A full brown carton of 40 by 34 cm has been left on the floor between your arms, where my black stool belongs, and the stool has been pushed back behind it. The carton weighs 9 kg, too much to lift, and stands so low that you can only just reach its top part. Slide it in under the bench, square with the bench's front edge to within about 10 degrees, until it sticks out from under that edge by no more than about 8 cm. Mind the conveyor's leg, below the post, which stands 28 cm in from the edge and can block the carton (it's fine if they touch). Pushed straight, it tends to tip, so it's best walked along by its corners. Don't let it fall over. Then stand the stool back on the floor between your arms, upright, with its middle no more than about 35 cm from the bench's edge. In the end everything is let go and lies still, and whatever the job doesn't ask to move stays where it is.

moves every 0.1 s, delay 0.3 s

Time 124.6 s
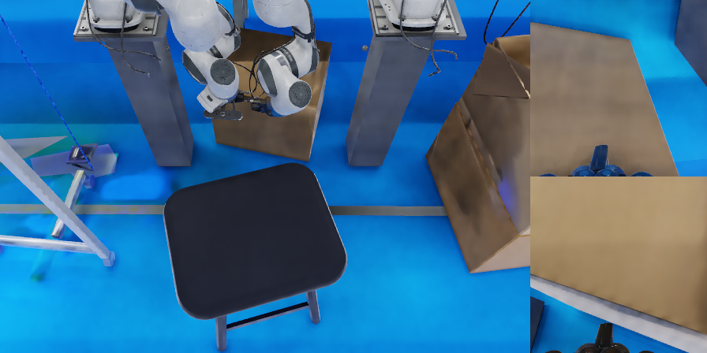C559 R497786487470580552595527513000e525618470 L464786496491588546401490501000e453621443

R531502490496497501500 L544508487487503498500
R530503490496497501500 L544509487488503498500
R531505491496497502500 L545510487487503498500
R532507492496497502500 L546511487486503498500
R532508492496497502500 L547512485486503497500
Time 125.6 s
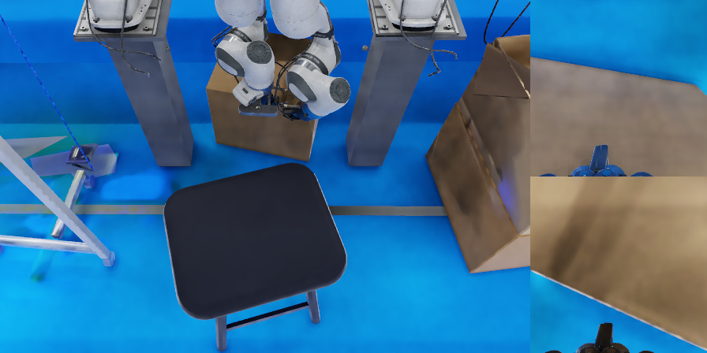C559 R523790481469585543595526517000e529619462 L496789488499597522400498506000e472620465

R520512498499499504500 L535519493496502500500
R516509504499500504500e508512496 L528517498497503500500
R512506510500500504500 L522513505498503500500
R507502514500500504500 L514509512
R506499516500500503500 L510506516
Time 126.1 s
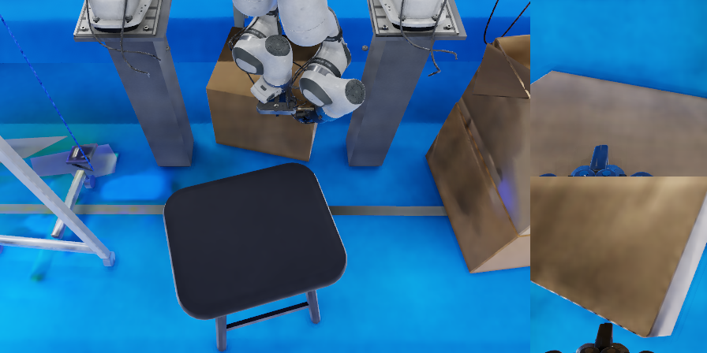C559 R533793480469586541595525518000e532622460 L511791486502599514400501506000e476621476

R509497520 L511503520
R512494524 L513501525
R515492529 L516498530
R517490533502502502500 L518496535e508498530
R520489537503502501500 L520493539
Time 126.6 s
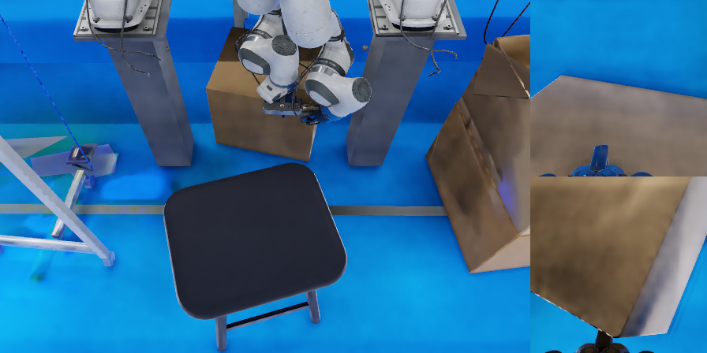C559 R536793481467586539594527519000e533623459 L514792485502599512400501507000e477623480

R522487542504503501500 L523491544
R523488544505504500500 L525491545503496498500
R524489546507505499500 L527491547505495497500
R524490547508505498500 L527491548507495495500
R524491548509506497500 L526492549508495494500
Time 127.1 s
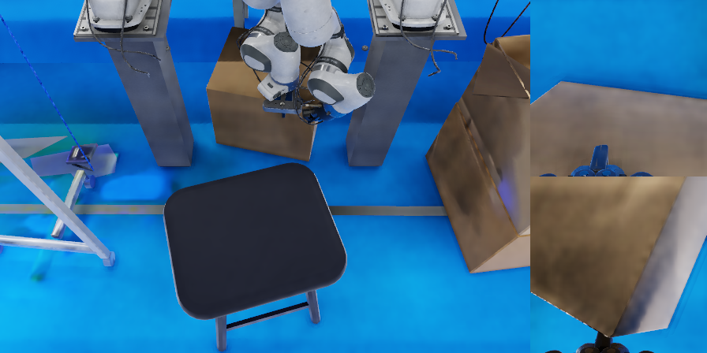C559 R537792481466587536594529520000e532622459 L515791485501600509401500510000e478622484

R525491550510507496500 L527491551509495493500
R526490552510507495500 L529491552510495492500
R527490554511507494500 L529490553510494491500
R530489556512508493500 L529490554510494491500
R500500500500500500500 L500500500500500500500
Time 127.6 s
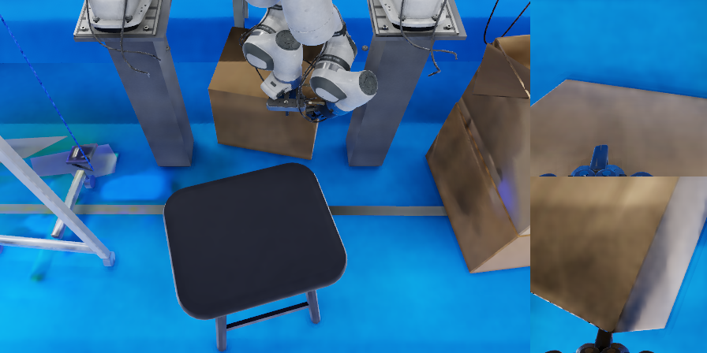C559 R540791482467587538594527519000e532621458 L518790487503599510400503507000e478622484

R500500500500500500500 L500500500500500500500
L496502500
R498501500 L497502502
R498501500 L497502502
R493504499501499500500 L497505501501500498500
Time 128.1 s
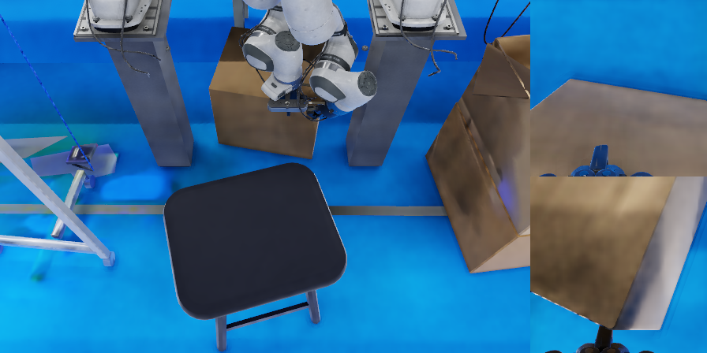C559 R541790483469587539595525518000e532621458 L519790486505599510400504505000e478622482

R489508498503499499500 L497509501501499496500
R484512499504498499500 L497513501501499494500
R482515500505499498500 L497517502501498492500
R489514507503499499500 L501514508501499493500
R497511514 L506509513501500495500
R505507518 L511503516500500496500
R509503518 L515498518500500497500
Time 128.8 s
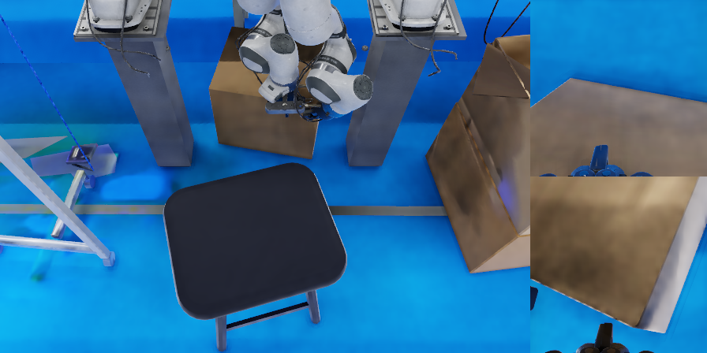C559 R537791482469586541595524521000e532621458 L517792486507599511400507503000e476624480

R511500519 L516496519
R514497524 L518493523
R517494528 L520491527
R520491532502502499500 L522488531
R522488536503502499500 L524486536
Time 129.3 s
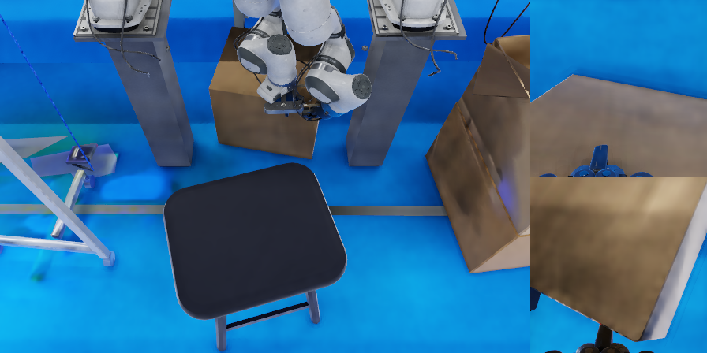C559 R537791484469586541595524522000e532622459 L518793487509599512400509504000e475626479

R524486540504503499500 L525484540
R526486544506504498500 L526485543502499496500
R526487547508504497500 L526486546504498495500
R527488550510505496500 L524487548505498494500
R528488553512505495500 L523489550506498493500
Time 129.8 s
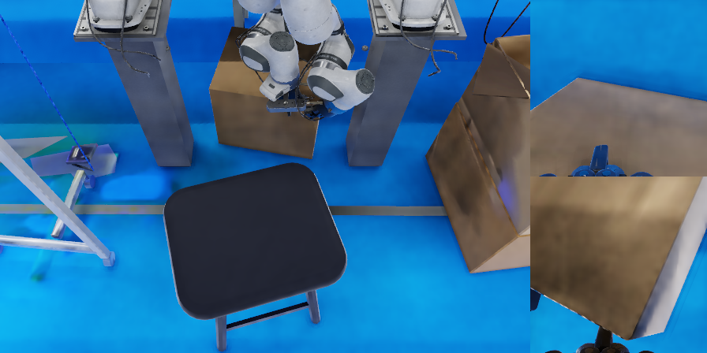C559 R539790484468587538594524523000e532621458 L520791487510599509401510504000e477625482

R530487556513506493500 L525488553508497491500
R530487558514505492500e495500508 L525488555509497490500
R529487559514505492500 L524488556510497490500
R528487560515506492500 L524488557510497490500
R528486561515506492500 L524488558510496490500
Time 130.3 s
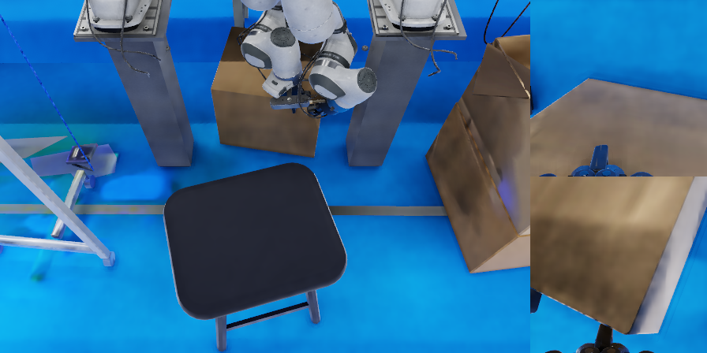C559 R542789486471587541595521523000e532620458 L524789489515599509401514502000e477624482

R528486563515506491500 L524487560510496490500
R528485565515506491500 L524486561511496489500
R527484566516506491500 L523486562511496489500
R518490552514506493500 L512491550510497492500
R500500500500500500500 L500500500500500500500
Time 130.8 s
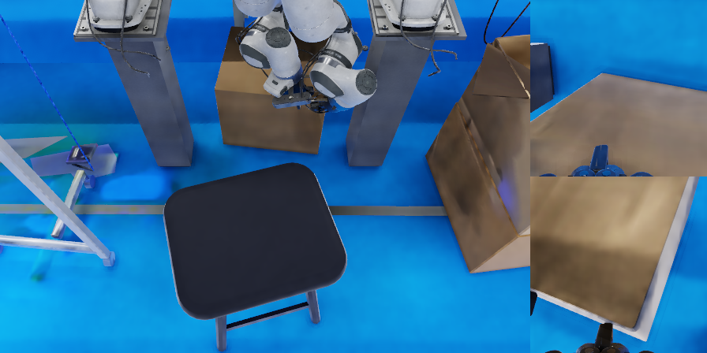C559 R547787490478585547597513523000e532619458 L529787492523596513403523500000e475625476

L500500500500500500500
L502500504
L502499505
L502500504
L502500504
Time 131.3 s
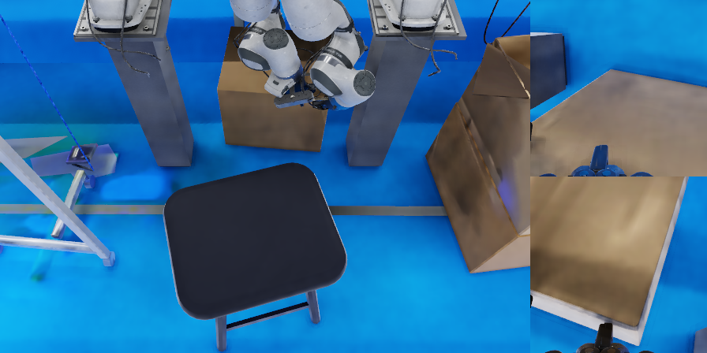C559 R549786492481584551597508523000e531619458 L531785493527595516404528498000e473626473

L501500504
L501501504
R496505499 L493506502499501505500
R492510497499500499500 L486512500498502508500
R489515497 L480517500497502511500
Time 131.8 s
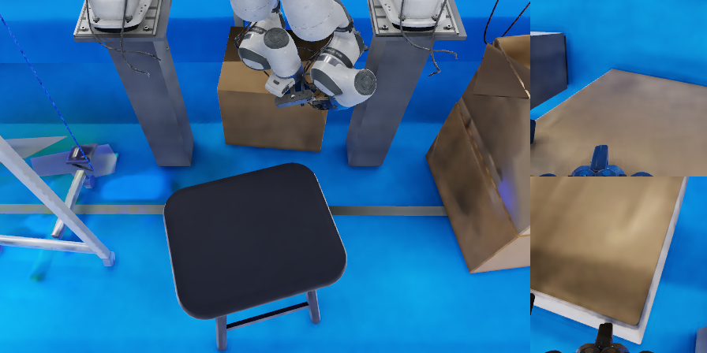C559 R549786492480584550597509522000e531619458 L531785493527595516404528498000e473626474

R487520498498500498500 L477520500497502512500
R487524500498500497500 L477521500497502511500
R488526502498499497500 L477521500497502509500
R495521508499499497500 L486515505498502506500
R501515514 L494510511499502504500
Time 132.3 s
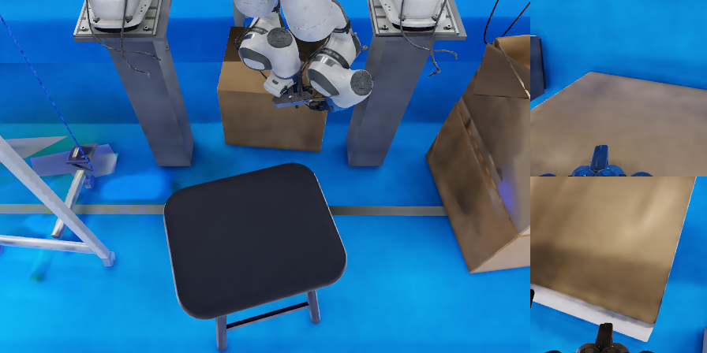C559 R546788491480585549597510522000e532620458 L526789494518597514402518499000e475626478

R508509516 L501505514
R511504516 L505502519
R514501520 L508499523
R518497524501503499500 L511496527
R521495528502503498500e491500515 L514493532
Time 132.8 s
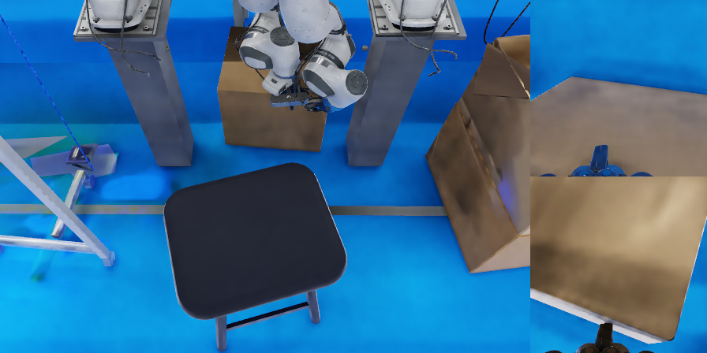C559 R544791492480586547597509524000e532623460 L523792494512599511401512500000e477626484

R524492532503503498500e490499515 L517491536
R527489536503503498500 L520488540
R530487541504504498500 L522486545503499499500
R531486544507504497500 L522486548505497497500
R500500500500500500500 L500500500500500500500
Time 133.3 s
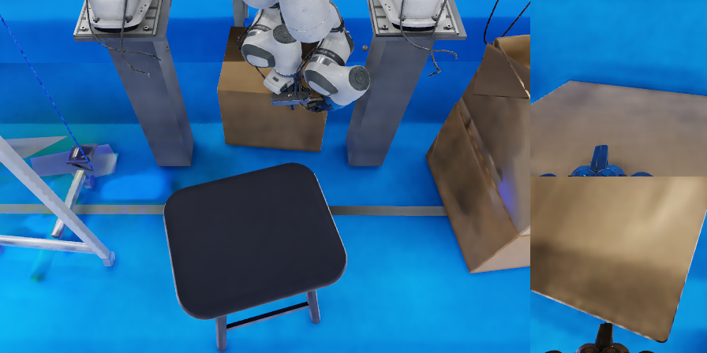C559 R545791492479588543596511525000e532622460 L523791494511599509401510501000e477625487

R500500500 L500500500
R496502496
R496502496
R496502496
R497502497e501501500
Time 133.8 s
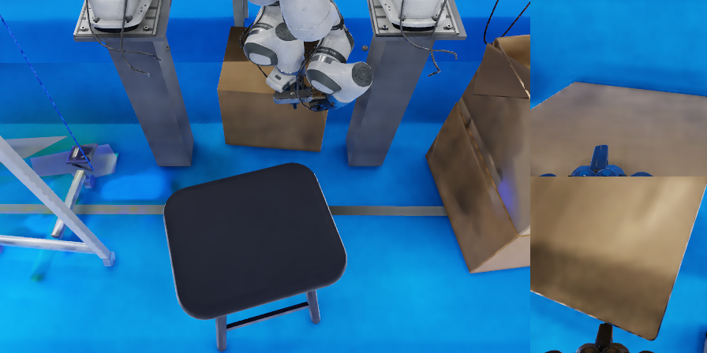C559 R546791492478588541596511526000e531622460 L525790494511599508401511501000e478624488

R497502497e501501500
R498501498
hold
hold
hold
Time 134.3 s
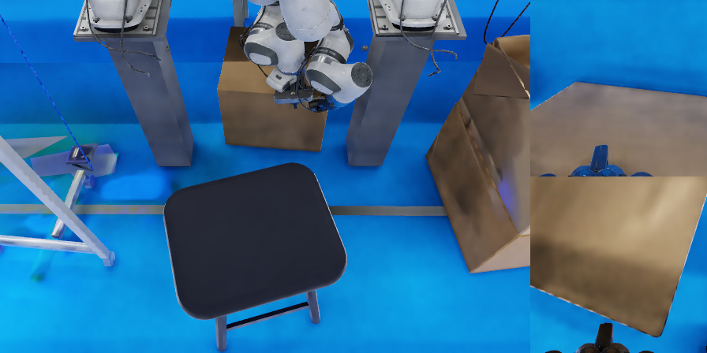C559 R545791491478589541596512526000e531622460 L525790494511599508401511501000e478624488

hold
hold
hold
hold
hold
